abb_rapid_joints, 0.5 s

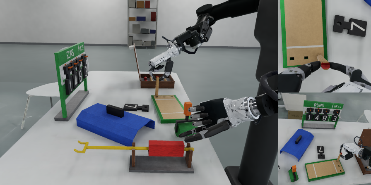R joints 63 -28 -1 93 -79 -12 -42, 437 -71 98, 10 36 -93, 97 15 16, 12, tips -1 110 196, -2 156 203, -11 117 143, -31 122 144, -48 130 145. L joints -34 70 -1 -97 -148 5 25, 355 354 83, 80 32 -52, 9 -90 -42, 66, tips 26 87 198, 27 177 208, 31 119 145, 49 121 142, 66 128 140. Camera 427 808 370, 10 -93 -36, -99 -11 1
T_ROB_R: MoveAbsJ [63.5,-27.5,-1.3,93.1,-78.8,-11.6,-42.1], vmax, fine, tool0;
T_ROB_R: g_MoveTo 11.5;
T_ROB_R: Set_thumb [-0.6,109.6,195.5];
T_ROB_R: Set_index [-1.8,155.7,202.8];
T_ROB_R: Set_middle [-11.0,117.1,143.3];
T_ROB_R: Set_ring [-30.6,122.0,144.4];
T_ROB_R: Set_little [-47.9,129.6,144.6];
T_ROB_L: MoveAbsJ [-33.7,69.6,-1.4,-97.4,-147.9,4.8,25.2], vmax, fine, tool0;
T_ROB_L: g_MoveTo 65.8;
T_ROB_L: Set_thumb [25.6,86.5,197.8];
T_ROB_L: Set_index [27.3,177.2,208.2];
T_ROB_L: Set_middle [31.2,118.9,145.5];
T_ROB_L: Set_ring [49.5,121.0,142.0];
T_ROB_L: Set_little [66.2,128.2,139.8];

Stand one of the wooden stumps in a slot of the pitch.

T_ROB_R: MoveAbsJ [62.8,-27.2,-1.5,92.3,-79.2,-12.1,-41.4], vmax, fine, tool0;
T_ROB_R: g_MoveTo 20.5;
T_ROB_R: Set_thumb [-0.6,109.2,195.6];
T_ROB_R: Set_index [-1.7,156.9,203.3];
T_ROB_R: Set_ring [-30.5,122.0,144.3];
T_ROB_L: g_MoveTo 71.5;
T_ROB_L: Set_thumb [25.6,87.1,197.9];
T_ROB_L: Set_index [27.4,176.7,208.2];
